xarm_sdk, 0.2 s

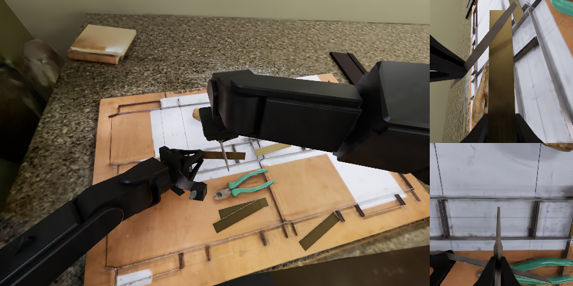R 522 43 123, 6 0 -100, 14 -99 1, 5. L 491 100 87, 57 -74 -37, -53 1 -85, 22. Camera 284 110 506, 50 -11 -86, -9 -99 8
right.set_servo_cartesian([522.0, 43.3, 123.0, 179.2, -3.5, 7.9])
right.set_gripper_position(40)
left.set_servo_cartesian([491.1, 99.9, 87.1, -113.4, -22.7, -133.0])
left.set_gripper_position(191)

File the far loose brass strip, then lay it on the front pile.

right.set_servo_cartesian([517.4, 47.0, 123.3, 180.1, -2.8, 8.1])
right.set_gripper_position(0)
left.set_servo_cartesian([491.1, 99.7, 86.9, -113.4, -22.7, -133.0])
left.set_gripper_position(75)
